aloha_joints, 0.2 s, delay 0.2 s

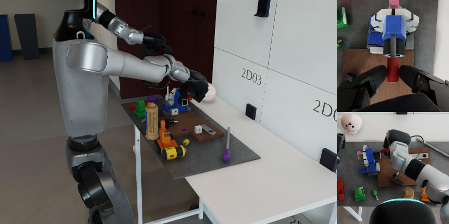R joints -76 -3 68 44 23 55 -9, 383 63 98, -10 45 -89, 99 11 -5, 15, tips -14 74 125, -14 99 123, -50 44 58. L joints -115 86 -130 -30 -28 38 23, 321 214 200, 16 -4 -99, 95 -24 17, 35, tips 10 61 124, 12 104 130, 46 41 54. Camera -90 -920 514, 34 85 -40, 93 -37 1
[-2.004, 1.499, -2.265, -0.516, -0.496, 0.662, 0.401, 0.37, 0.010, 0.061, 0.124, 0.012, 0.104, 0.130, 0.046, 0.041, 0.054, -1.322, -0.059, 1.182, 0.773, 0.407, 0.962, -0.152, 0.16, -0.014, 0.074, 0.125, -0.014, 0.099, 0.123, -0.050, 0.044, 0.058]

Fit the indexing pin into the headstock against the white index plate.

[-2.004, 1.499, -2.265, -0.516, -0.496, 0.662, 0.401, 0.42, 0.010, 0.061, 0.124, 0.012, 0.104, 0.130, 0.046, 0.041, 0.054, -1.300, -0.062, 1.196, 0.710, 0.391, 0.968, -0.232, 0.00, -0.014, 0.074, 0.125, -0.014, 0.099, 0.123, -0.050, 0.044, 0.058]
